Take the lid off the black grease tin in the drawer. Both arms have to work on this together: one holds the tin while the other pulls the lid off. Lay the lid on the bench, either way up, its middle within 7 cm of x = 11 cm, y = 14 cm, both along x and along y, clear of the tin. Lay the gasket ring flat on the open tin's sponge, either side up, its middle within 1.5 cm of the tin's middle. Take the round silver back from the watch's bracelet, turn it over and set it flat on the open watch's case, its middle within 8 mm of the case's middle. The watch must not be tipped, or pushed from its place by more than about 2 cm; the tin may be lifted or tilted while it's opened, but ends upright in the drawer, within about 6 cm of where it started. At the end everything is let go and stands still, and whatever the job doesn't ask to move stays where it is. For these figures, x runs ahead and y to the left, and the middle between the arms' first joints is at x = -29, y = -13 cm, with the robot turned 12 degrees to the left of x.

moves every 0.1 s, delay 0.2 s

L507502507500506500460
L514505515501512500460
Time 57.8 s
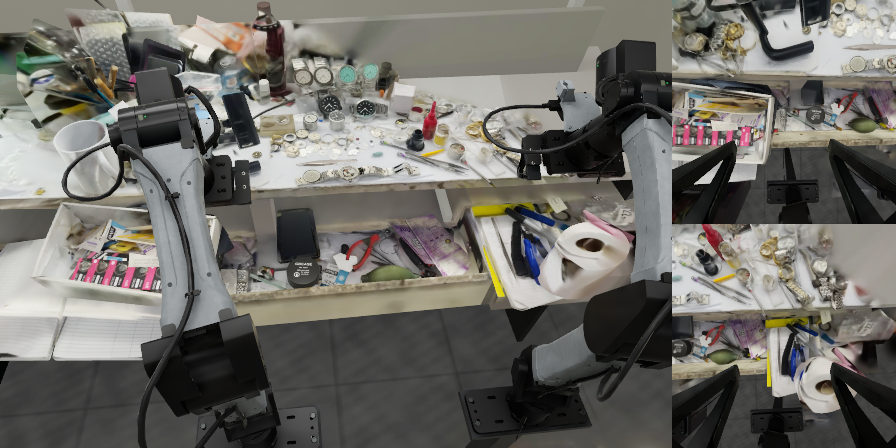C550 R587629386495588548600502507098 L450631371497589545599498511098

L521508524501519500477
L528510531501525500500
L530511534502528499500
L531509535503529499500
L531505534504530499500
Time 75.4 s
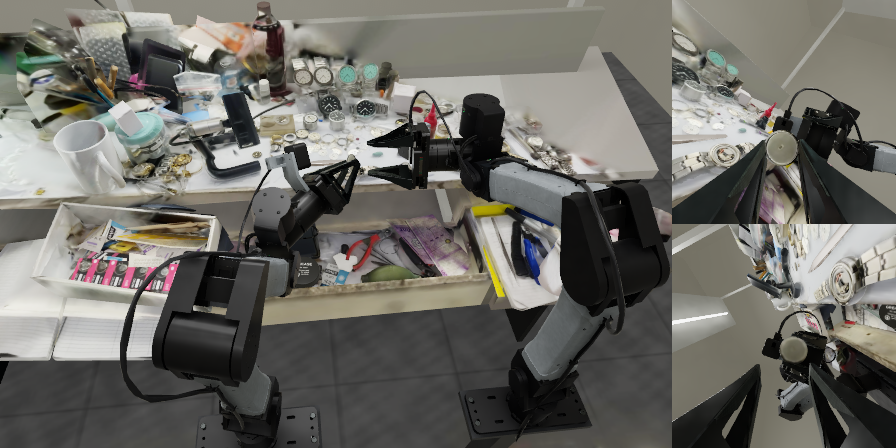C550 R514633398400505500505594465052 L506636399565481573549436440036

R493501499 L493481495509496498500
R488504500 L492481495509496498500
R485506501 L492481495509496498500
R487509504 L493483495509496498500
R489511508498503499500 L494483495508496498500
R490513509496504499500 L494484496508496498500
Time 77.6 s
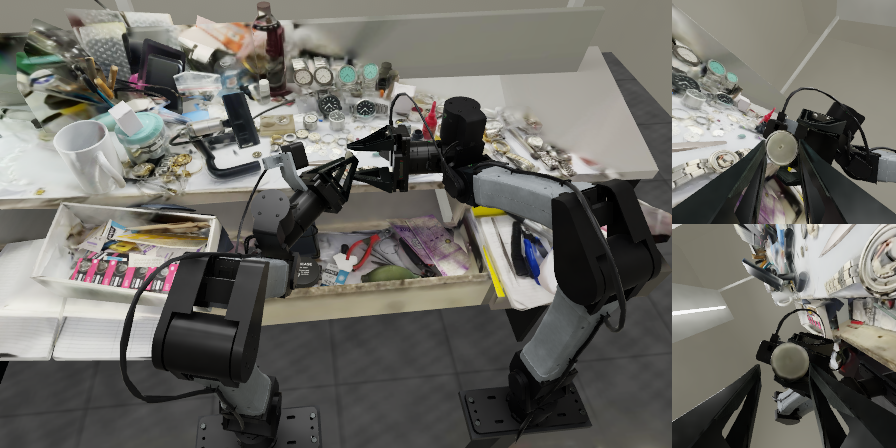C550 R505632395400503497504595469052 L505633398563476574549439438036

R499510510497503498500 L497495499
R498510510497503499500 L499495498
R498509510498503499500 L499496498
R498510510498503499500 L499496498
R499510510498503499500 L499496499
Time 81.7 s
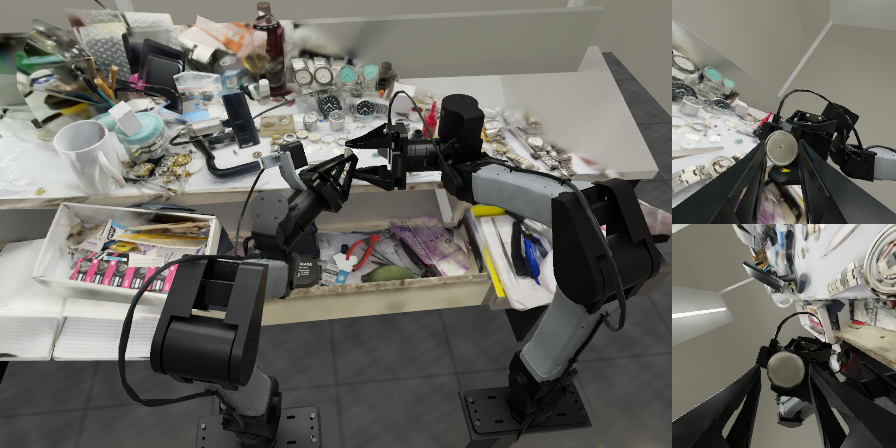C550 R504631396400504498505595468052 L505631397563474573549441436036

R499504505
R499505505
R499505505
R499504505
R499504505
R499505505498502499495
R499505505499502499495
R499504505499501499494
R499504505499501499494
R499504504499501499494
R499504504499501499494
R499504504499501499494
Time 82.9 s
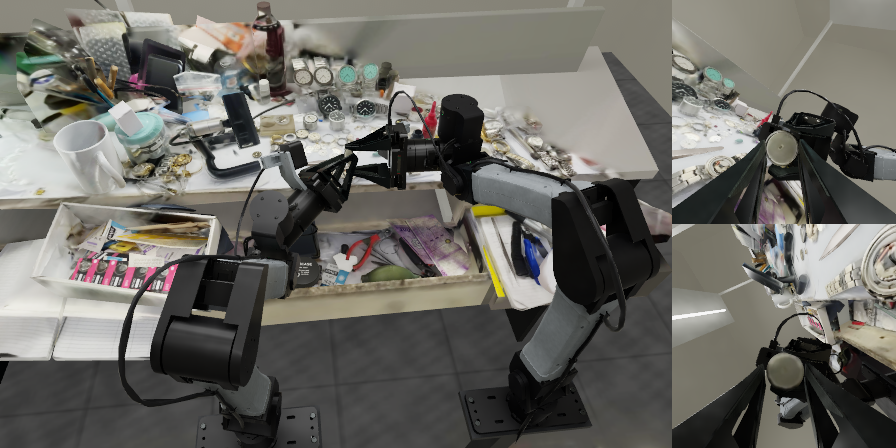C550 R504632396400504498505594467042 L505631397563474573549441436036

R499504504500501500494
R499503504500501500494
R499503504500501500494
R499503504500501500495
R499503504500501500495
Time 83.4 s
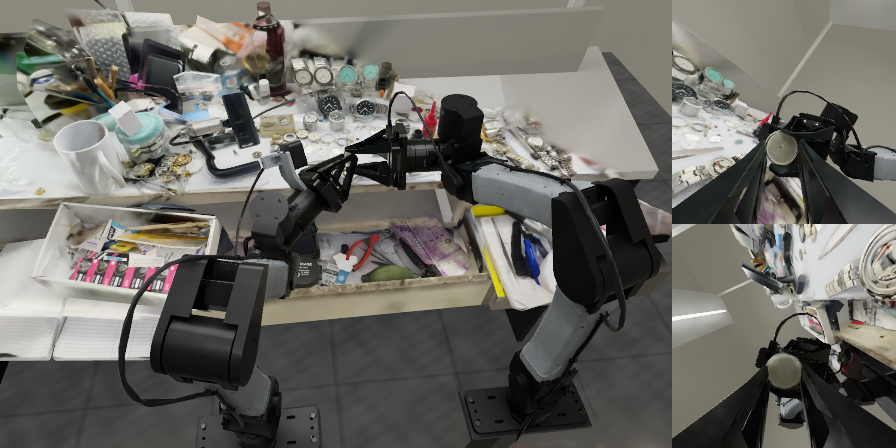C550 R504632396400505498505594466034 L505631397563474573550441436036

R499503504500501500507
R499503504
R500503504
R500503504
R500502503
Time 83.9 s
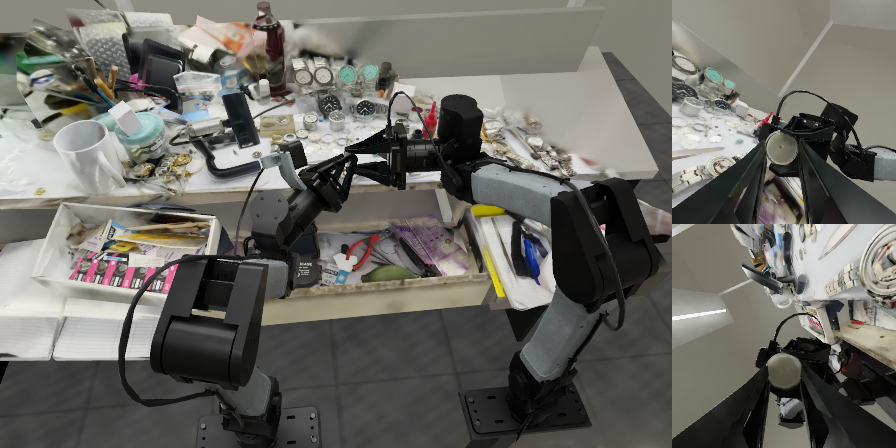C550 R504632396400504498505594466034 L505631397563474574550441437036

R500502503
R500502503
R500502503
R500502503
R500502503
R500502503
R500501503
R500501503
R500501502
R501501502
R501501502
R501501502
R501501502
R501501502
R501501502
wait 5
L500499499500500500519
L500499499500500500519
L500499499500500500511
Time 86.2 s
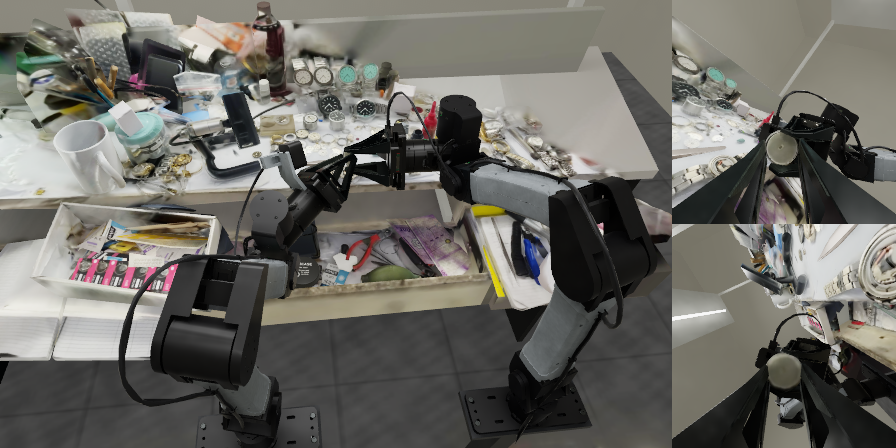C550 R504632397400504499505594467034 L505631398562474574550441437043

R500498494498497500500
R500497492498496500500 L499503501
R500497493499496500500 L499503501
R505497496501496499500 L490506493
R510498498503496498500 L482509484497499501500
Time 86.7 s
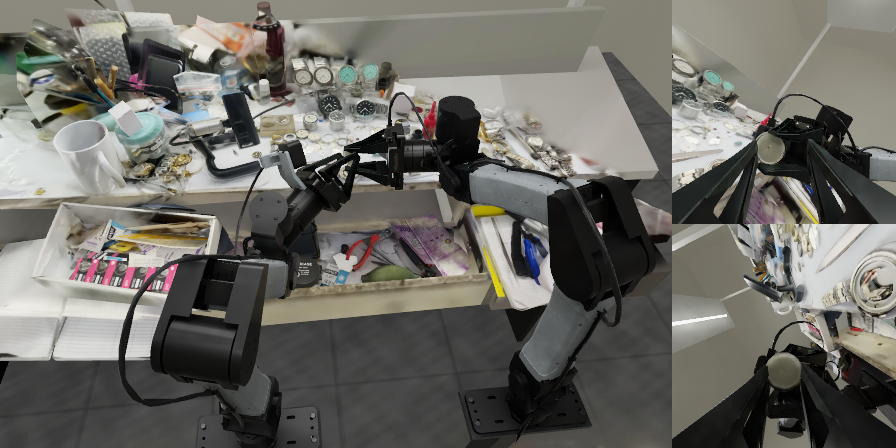C550 R504634399400506502505594466034 L505630397563472573549442436053

R510498498508494493500 L477514478492498505534
R509498497513492488500 L477516478488497510535
R506499494516491484500 L481522480482497514518
R506506490515490481500 L483536484475497518500
R507516489513491479500 L484550488469496519500
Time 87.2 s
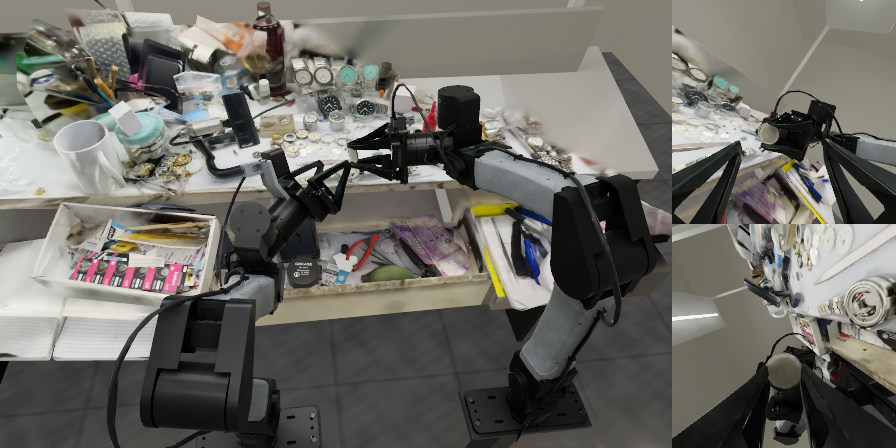C550 R505632402401516502515597481035 L497626388561475575554444437088

R508520488512491478500 L484554490466496520500
R508520487513492478500 L485554489467496520500
R509516487514492479500 L485554487467496520500
R507511487514492479500 L488557486468497520500
R505508488515491479500 L489557487468496521500
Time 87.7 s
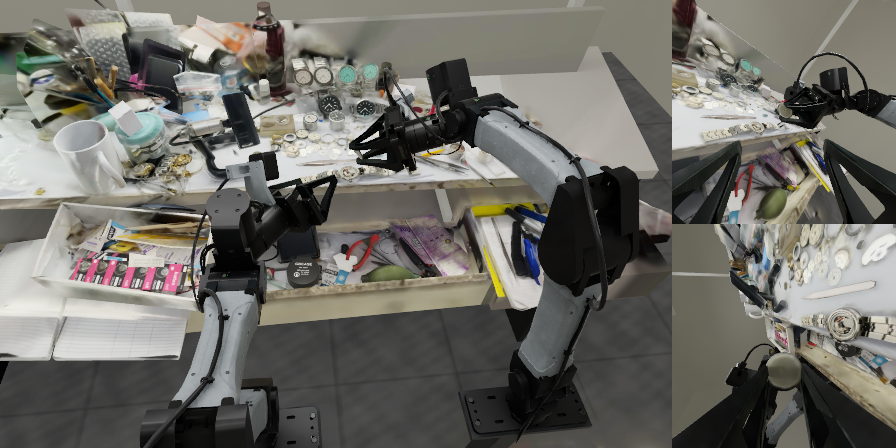C550 R508635403409541503541591504035 L490634383558508581569443456088

R505508490515492480500 L489556487470495521500
R506509491515492480500 L488554487471495522500
R506509492515493480500 L488554486471495522500
R506507494515493480500 L487551485472495522500
R505506495516493480500 L487548485472495522500
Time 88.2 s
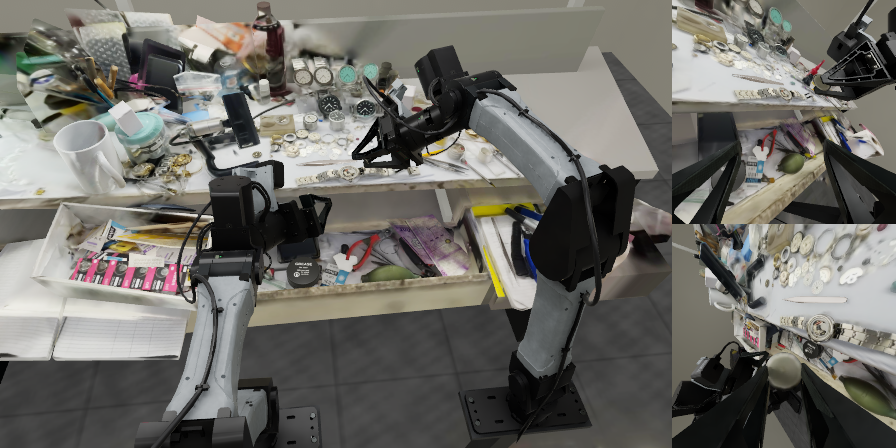C550 R510638402421561507561575526035 L487647381550540577581448474088

R505506496516494480500 L486546484473495523500
R503509499516494480500 L485545484473495523500
R501510501516495480500 L484545483474495523500
R498510505517495481500 L484547485474495523500
R497511507518495481500 L485549487474495523500
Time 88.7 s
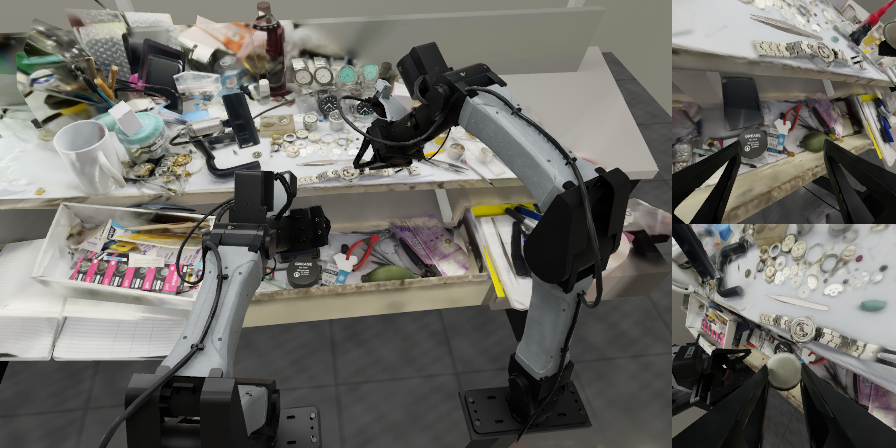C550 R511642402441579519576545547034 L485662380532572562593464493088

R496511508516496483500 L486548489476495522500
R496509509514496486500 L487542491479495519500
R496509508512497489500 L488534491483495516500
R497508507509498492500 L488525492486496514500
R496507504507499494500 L490520492488497512500
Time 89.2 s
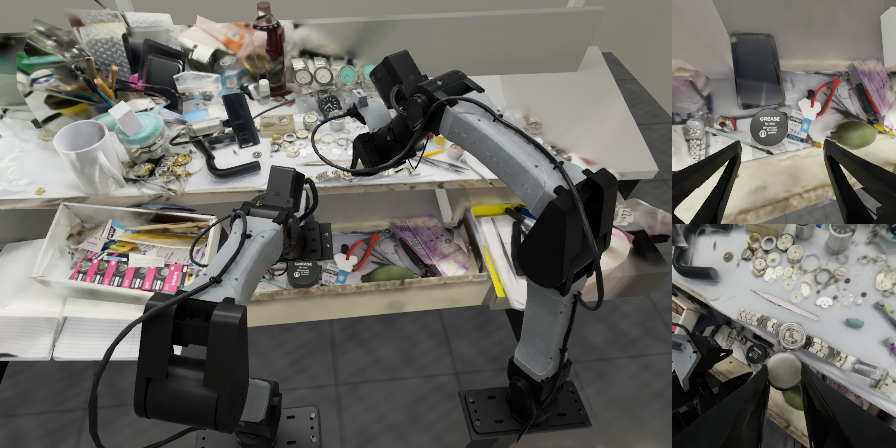C550 R511645404459585533579515559035 L484678379514589543599483502088

R495505503505499496500 L491517492489497510500
R494505501504499497500 L492516491490497509500
R494506500502499498500 L492515490490498509500
R494506500502499499500 L492514490490498508500
R494506500501499499500 L492513491490498508500
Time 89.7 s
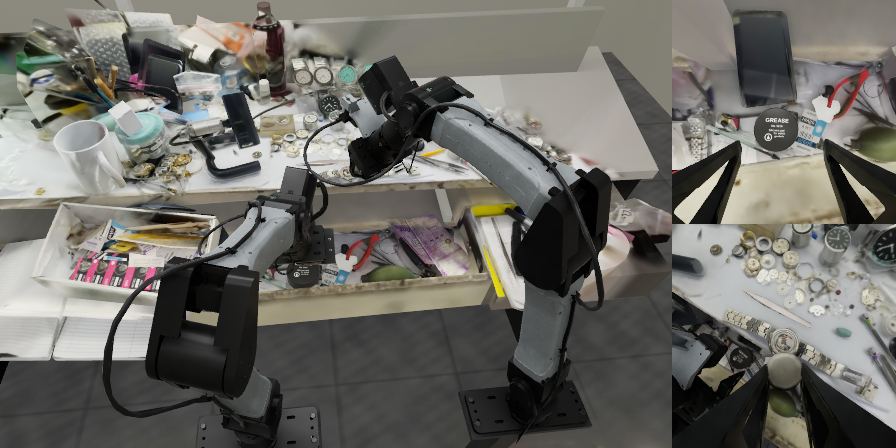C550 R510647406466585540579503562035 L484684380506593537599491505088

R494507499501499499500 L493513490490498508500
R494505498 L493511489491499507500
R494504497 L493508488492499506500
R494503497 L492506488493499505500
R494503497 L493505488493499505500
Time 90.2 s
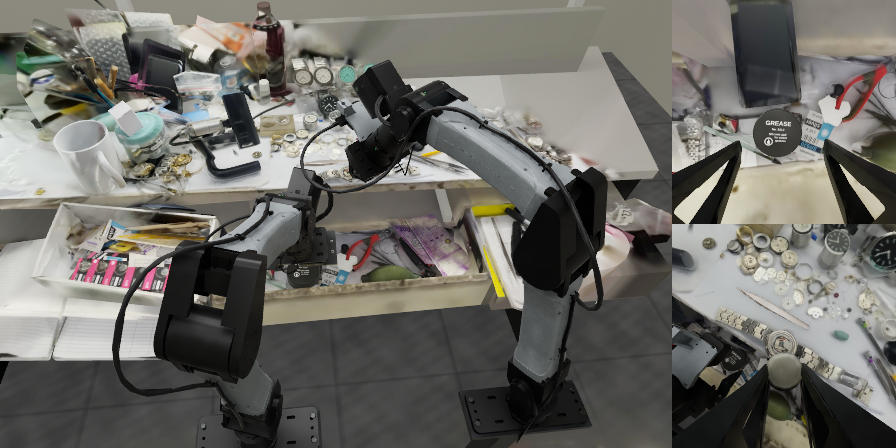C550 R510648407469585542578498562035 L483687381503594534600495507088

R494503496 L493505487493500505500
R494503496498499502500 L493505487493500505500
R494503496498499502500 L493505488493500505500
R494503496498499503500 L493505488493500505500
R494503496498500503500 L493505488493500505500
R494503496498500503500 L493505487493500505500
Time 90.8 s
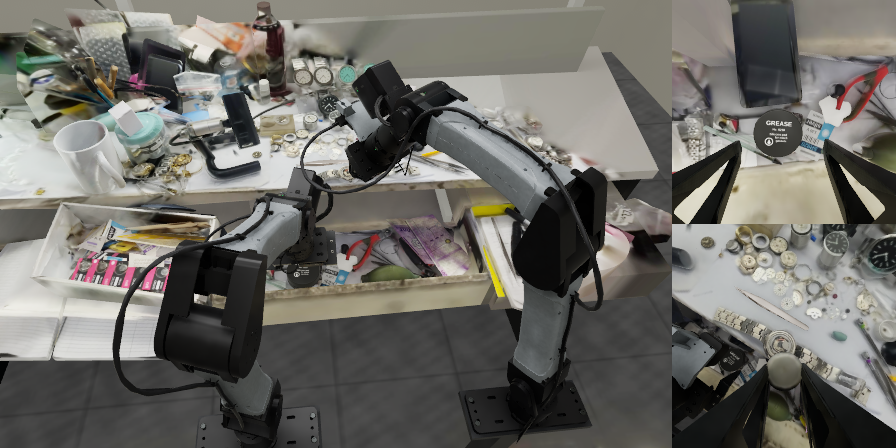C550 R511648407469585543578497562035 L483687381503594534600495507088

R494503495498500503500 L493505487493500505500
R494502495498500503500 L494505488493500505500
R494502495498500503500 L494505489493500504500
R494501495498500503500 L495505489494500504500
R494501495498500503500 L495505489494500504500
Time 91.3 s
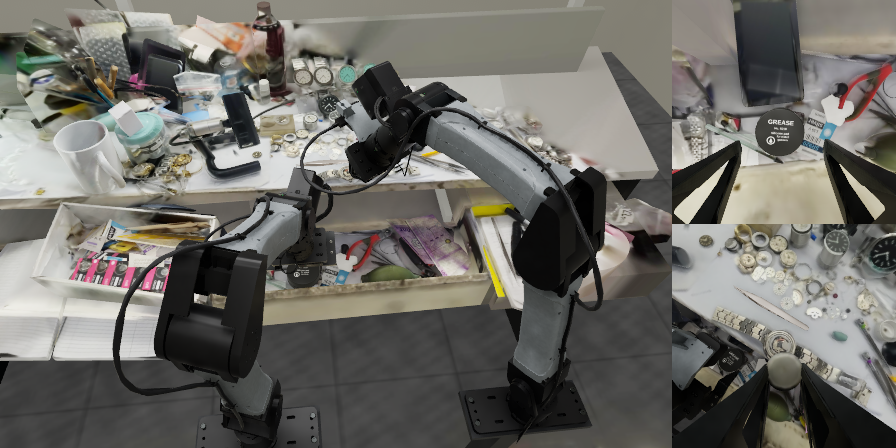C550 R511648407469585543578496562035 L483687381501594533600496507088

R494501495498500503500 L495505488494500504500
R494501495498500503500 L495505488494500504500
R494501495497500504500 L495505488494500503500
R494501496498500503500 L495505488494500503500
R495501496498500503500 L495505488494500503500
R495501496498500503500 L495505488494500503500
R495501496498500503500 L495505488494500503500
R495501496498500503500 L495505490494500503500
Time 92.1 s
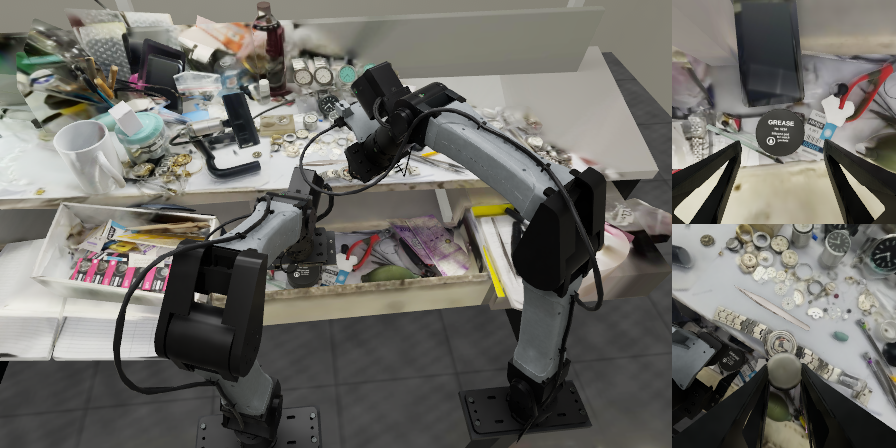C550 R510648407470585543578496563035 L483687381501595533600497507088

R495501496498500503500 L496504492496500503500
R495501496498500503500 L498502496497500502500
R495501496498500503500 L499501498
R496501497498500503500
R497500497498500503500
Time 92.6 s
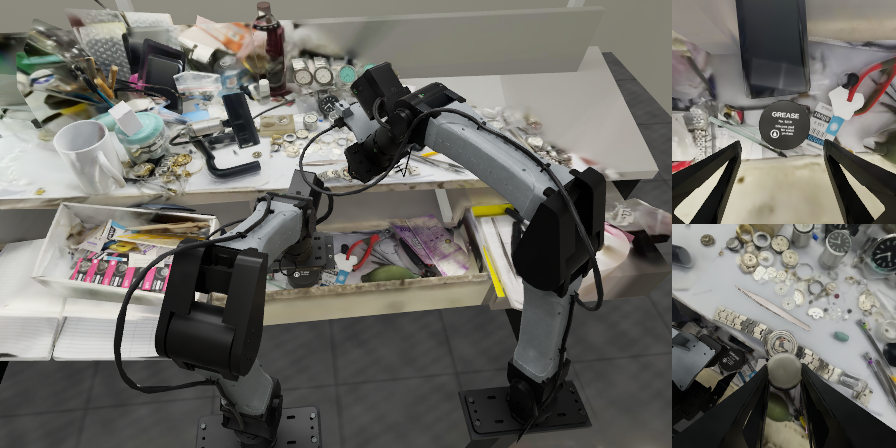C550 R510649407469585543578496563035 L482688378499596528600499508088

R498499498
R498499499
hold
hold
hold
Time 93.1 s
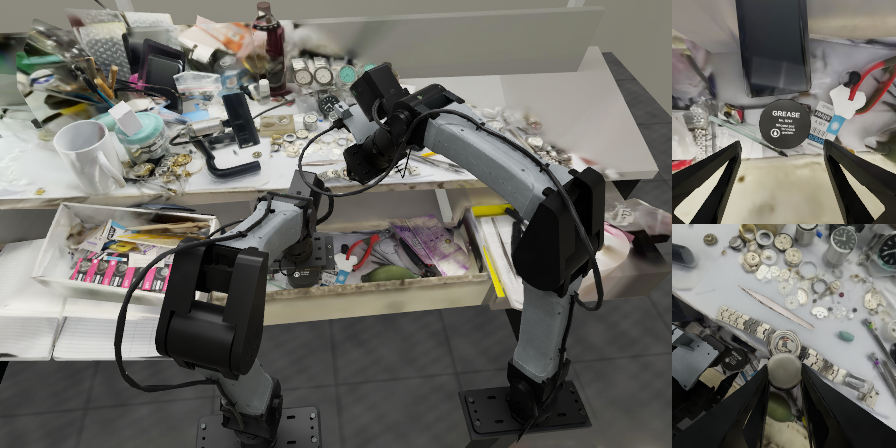C550 R509649407468585542578498563035 L482688378498596528600500507088

hold
R499500502
R498501505
R498502506
R497503508
R496502510
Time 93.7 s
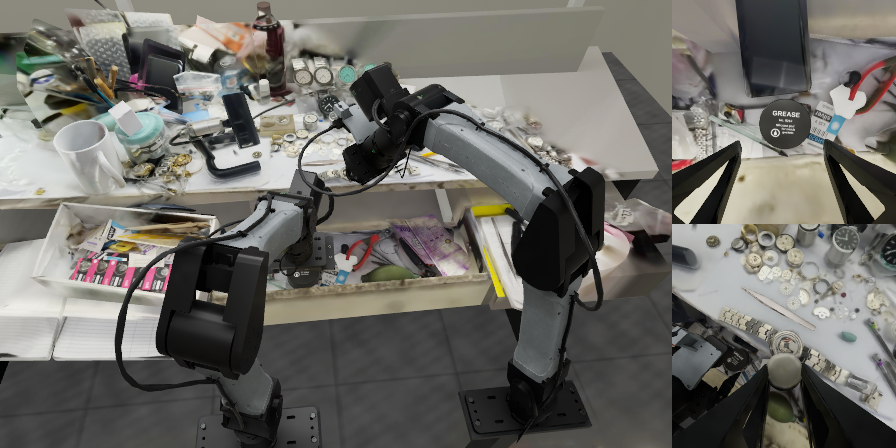C550 R509649407467585541578499563035 L482688378498596527600500507088

R496499510
R495497511
R495496511
R496496510
R497499509
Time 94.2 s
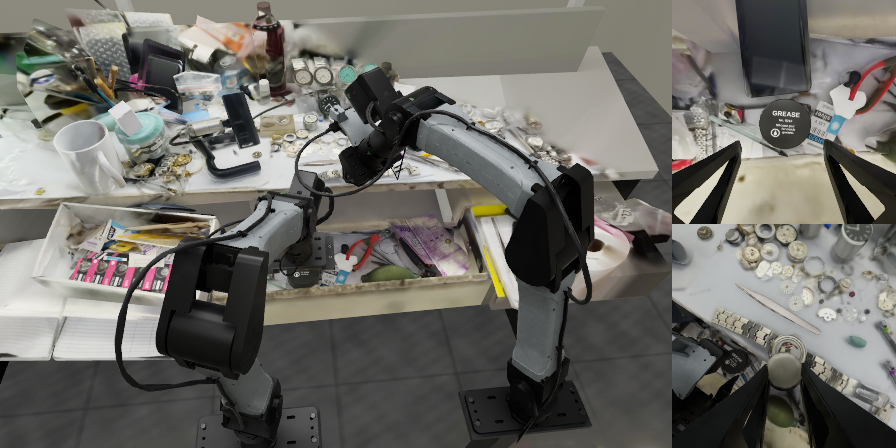C550 R507652408468586540577500563035 L482688378498596527600500507088

R498501508
R499502508
R500505506
R501509505
R502512504
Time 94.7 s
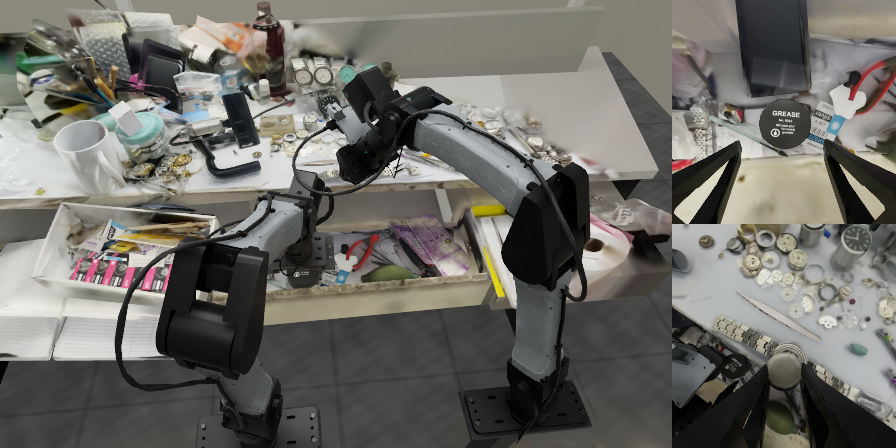C550 R506652410466585541577500563035 L482688378498596527600500507088

R502511503
R500500500500500500500
R500500500500500500500
hold
R503500500
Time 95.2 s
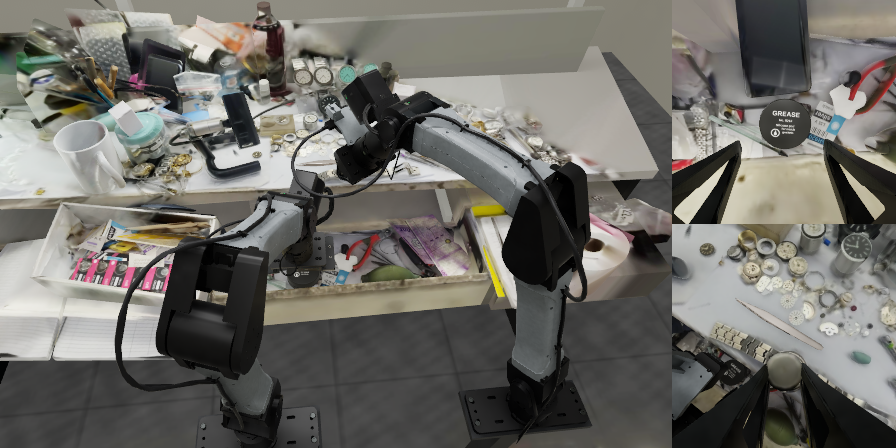C550 R505653411465583543577500563035 L482688378498596527600500507088

R505499501
R506498502
R506499501
R505500501
R505500501
R505500501
R505500501
R505500501
R505500500
R505500500
R505500500
R505500500
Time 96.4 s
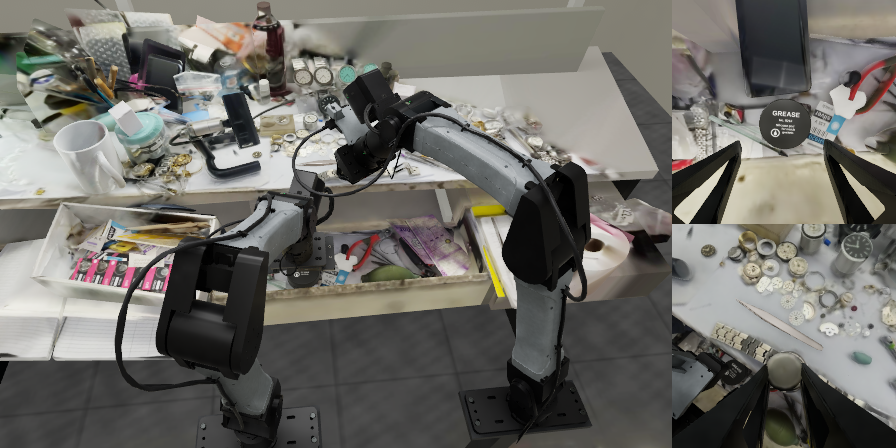C550 R505653412464583543577501563035 L482688378498596527600500507088

R505500500
R505500500
R504500500
R504500499
R503500499
R503500499
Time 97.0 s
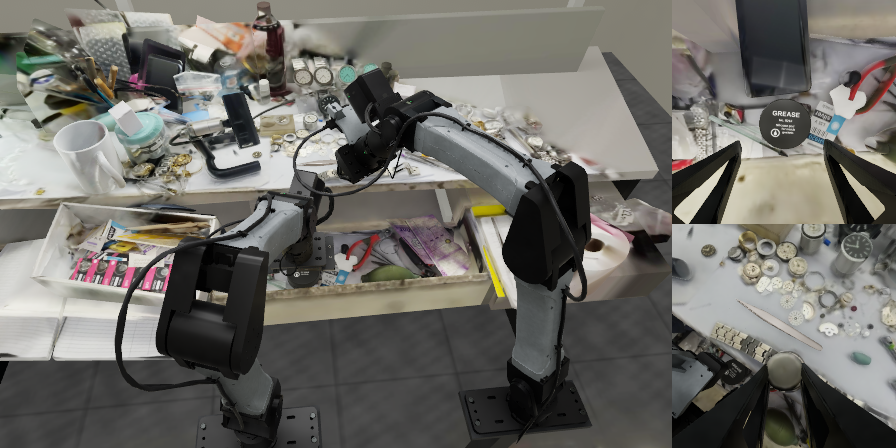C550 R505653412464583543577501564035 L482688378498596527600500507088

R503500499
R503500499
R503500499
R502500499
R502500499
R502500499
R502500499
R502500499
R502500499
R502500499
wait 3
R500499499500500500514 L501508504
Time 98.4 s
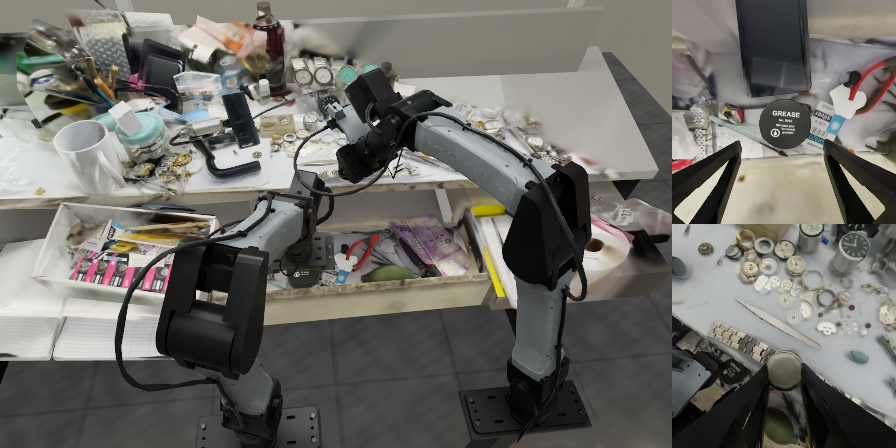C550 R505653412465583543577500564035 L482688378498596527600500507088

R500498499500500500512 L502516507
R501491498500500500506 L502522508
R499482499 L502523507
R501475496 L501522504
R500470495503499503500 L500519503
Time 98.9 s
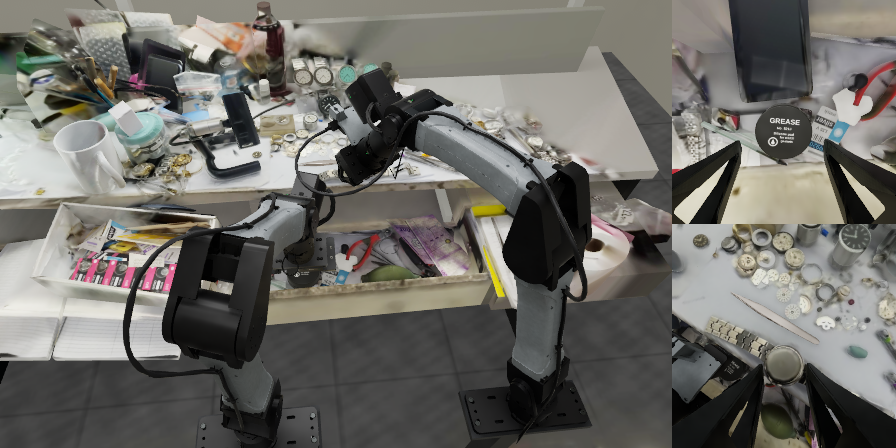C550 R507653410467585541578500563046 L482693381498596527600500507088

R500472494503499504500 L500517502
R498475496503499504500 L500512501
R497473497504499505500 L499509499
R496472499505499505500 L499507498
R496473499505499506500 L499507496
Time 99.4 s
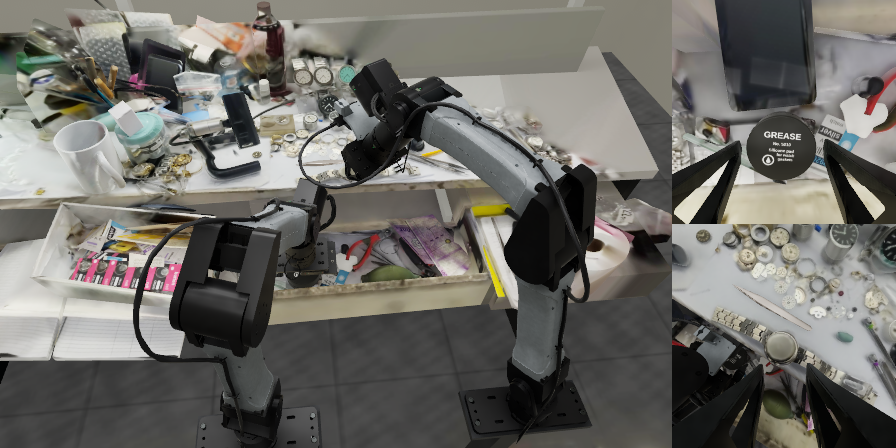C550 R510649408469587539578499563046 L483697382498596528600500507088

R496473499506499506500 L498507495
R495474499506499506500 L498507495
R494473499506499506500 L498507495
R494473499506499506500 L498507495
R493476501506499506500 L498507495
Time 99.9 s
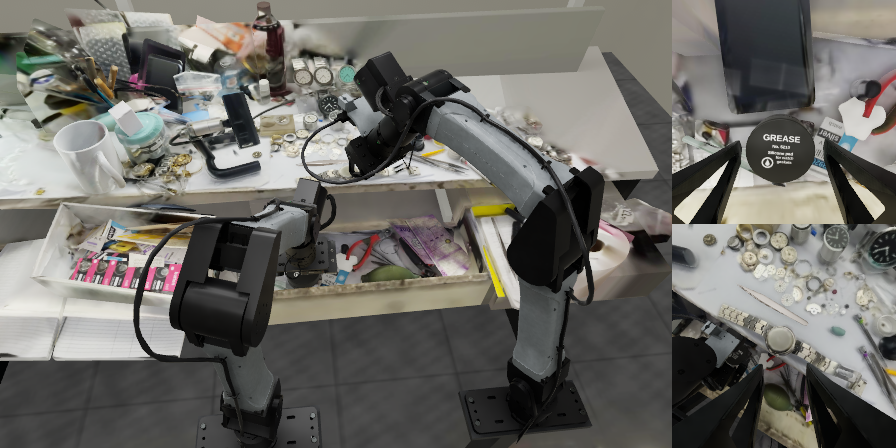C550 R512645406470587539578499562046 L483697383498596529600500507088

R492479501506499506500 L498507495
R491481503506498506500 L498506496
R491481503505498506500 L499503498
R491481503506498506500
R490482504506498506500
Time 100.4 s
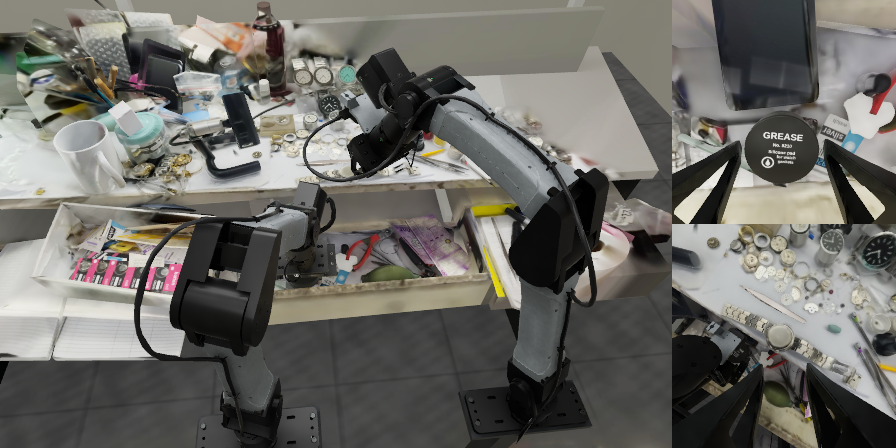C550 R512643405470587539578499562046 L482698381498596527600500507088

R490483504506498506500
R490483504506498506500
R490483504506498506500
R490484504505498506500
R490484504505498506500
R490484504505499506500
R491485504505499505500
R491486504505499505500
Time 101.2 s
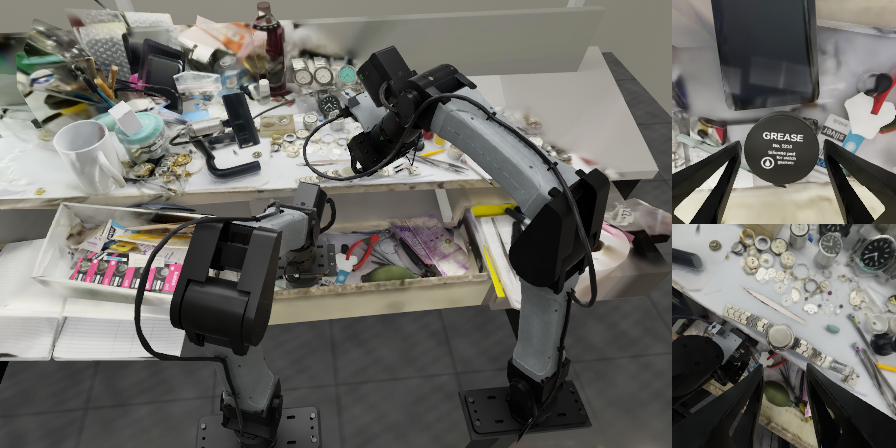C550 R512642405470587539578499562046 L482698381498596527600500507088

R491486504505499505500
R491487503505498505500
R491487503505498505500
R491487503505498505500
R491487503505499505500
R491488503504499505500
R492490503504499505500
R492492503503499504500
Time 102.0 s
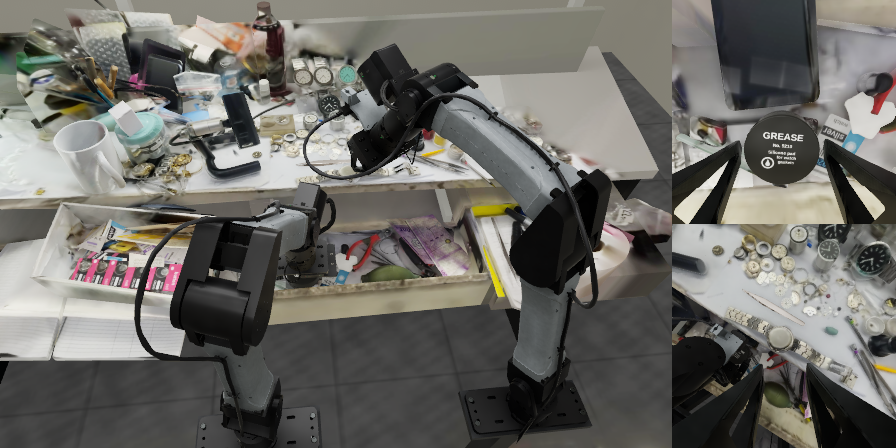C550 R512641405469586540578499562046 L482698381498596527600500507088

R492492502503499504500
R493493502503499504500
R493493502503499504500
R493493502502499503500
R493495501502499503500
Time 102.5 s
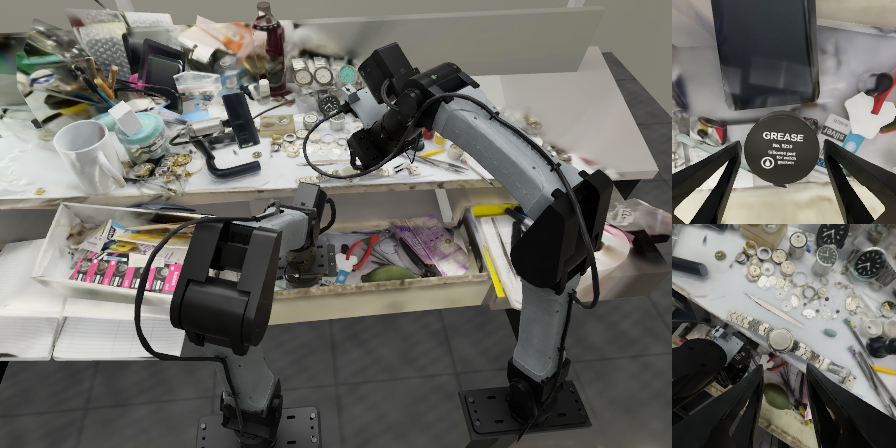C550 R512640406468585541578499562046 L482698381498596527600500507088

R493495501502499503500
R494495501502499503500
R494495501502499503500 L500500500500500500460
R493496501502499503500 L500500500500500500460
R494495501502499503500 L500500500500500500460
R493495501502499503500 L500500500500500500460
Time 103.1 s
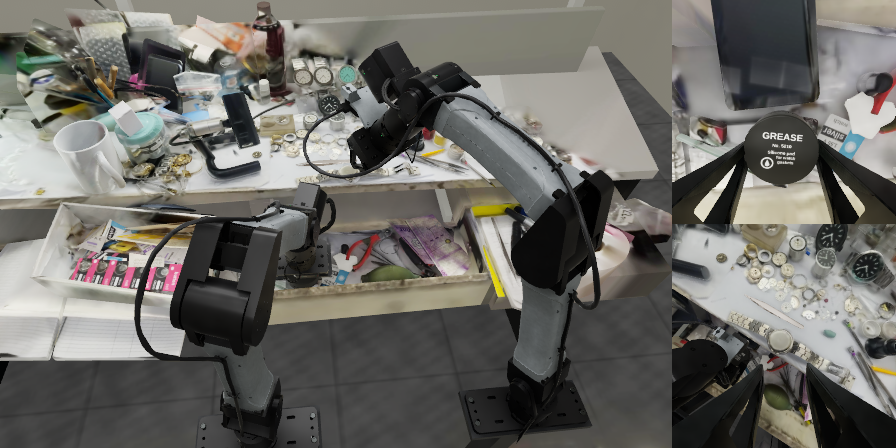C550 R512640406468585542578499562046 L482698381498596527600500507070

R494496501502499503500 L500500500500500500460
R494495501502499503500
R493496501502499503500
R494496501502499503500
R494496501502499503500
R494496501502499503500
R494496501501499502500
R494496501
R494497501
R494497501
R494497501
R494497501
R495497502
R496497502
R496499502
R496500501
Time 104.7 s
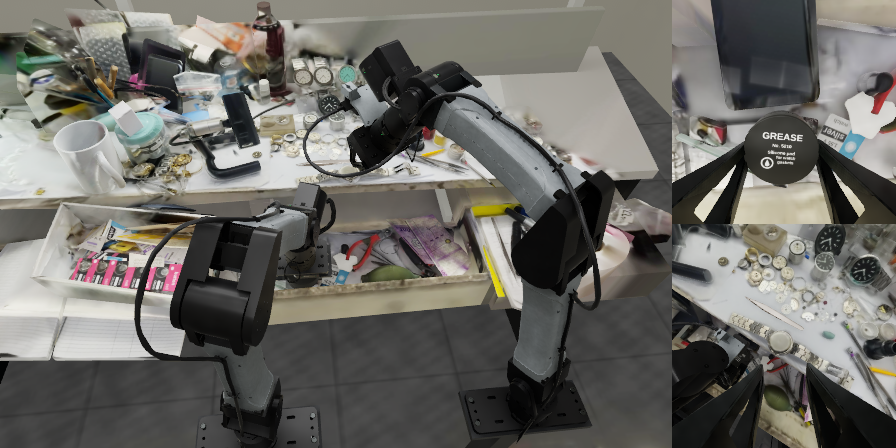C550 R512639406467584543578499562046 L482698381498596527600500507070

R496500501
R496500501
R496500501
R496500501
R497501501
R497502501
R497503501
R497503501
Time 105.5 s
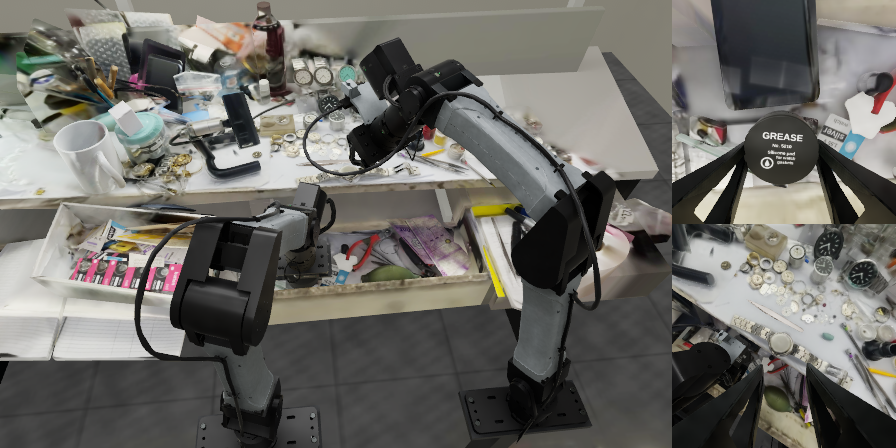C550 R511638406466584543578499563046 L482698381498596527600500507070

R497503501
R497503501
R500501498502496504540 L500486494
R502500494503493508540 L501472488
R504500493503494507525 L501472488
R506490491506492511505 L503462490503502495490
R506484492509490514500 L504457492504504491490
R507487491508490513500 L505460493503505490490
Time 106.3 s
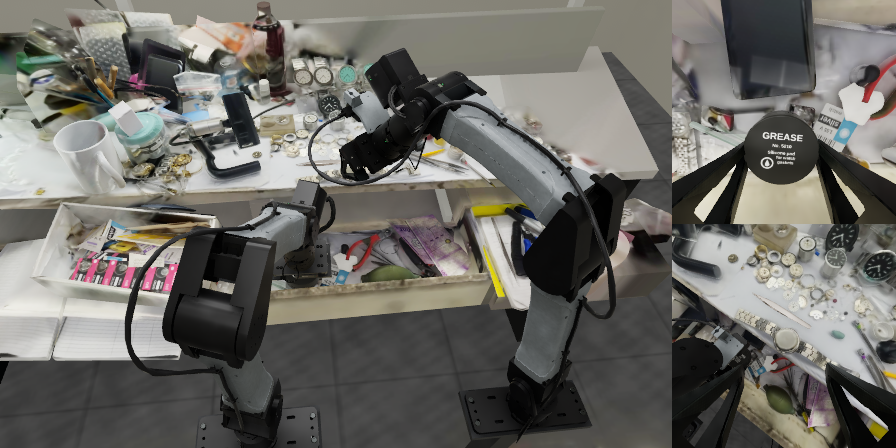C550 R511641404460582541575503566088 L482694379498596527600500507070

R506486490509488515500 L506457496505507486490
R504486489510486517500 L508459498505510483490
R505488486510484519500 L509458497506512479490
R505485485511483520500 L512454499508514477490
R503482484512482522500 L516452500509516476490
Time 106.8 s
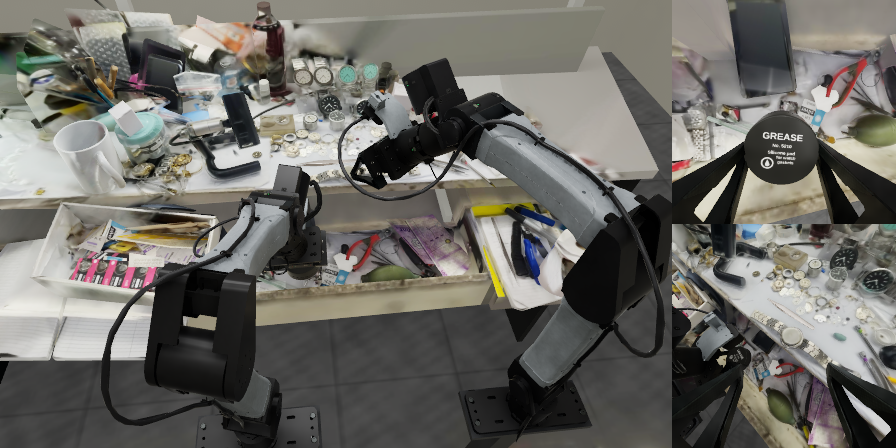C550 R515638400442571541566510575089 L483680377513594533599485502070

R503482483513481522500 L519452501510517476490
R502483482513480522500 L521452502510517475490
R501483482513480522500 L521452502510517475490
R497487483513480522500 L522451504511516475490
R494490485513480522500 L523452506511516474490
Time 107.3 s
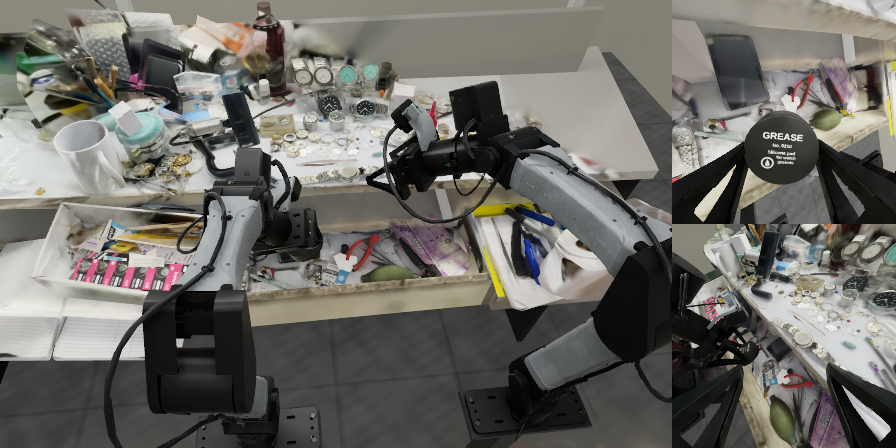C550 R519635395419547535546516587089 L485665379544581538590458486070

R491493487513480521500 L524455507510516474490
R490493489513481522500 L524456508510516474490
R490494490513482522500 L524455508510516474490
R491498492511482521500 L522454507511516474490
R495498495508487515500 L517462504509512479490
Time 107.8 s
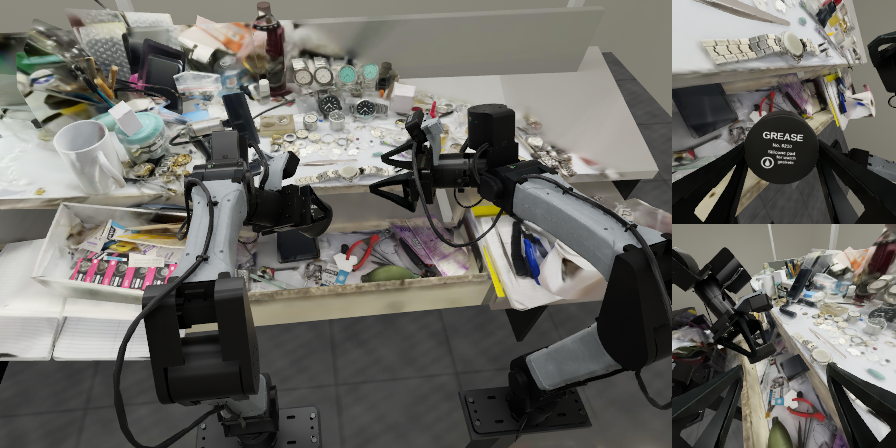C550 R516635391404520520523513597089 L491652383569562538572438469070

R497496495507489514500 L515465503508511481490
R498495494507490513500 L514467502508510483490
R498500494506491512500 L512466505508509483490
R499503496503492509500 L510469504508508485490
R500501495503494508500 L508472504508507487490
